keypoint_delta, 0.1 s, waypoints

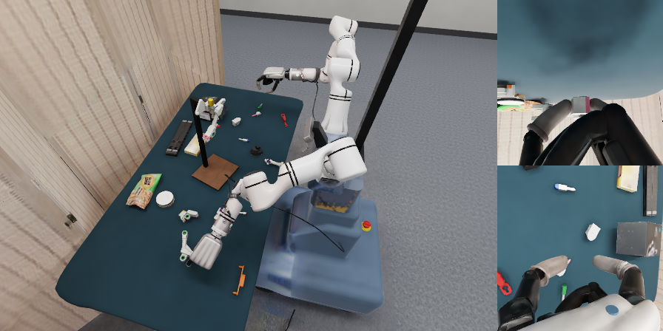R 73 822 1195, -48 86 -18, -87 -43 26, 29, tips 14 94 121, 4 122 151, -8 77 94, -25 82 78, -43 76 77. L -207 984 397, -74 62 26, -36 -5 -93, 18, tips 17 96 114, 44 113 140, 34 76 79, 51 74 70, 61 81 51. Camera 1053, 0 76 64, 100 0 0

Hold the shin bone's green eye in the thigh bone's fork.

R448500503521501478509508493t500500500i500499500l500500500 L511497487515500546508499509t500500500i500500500
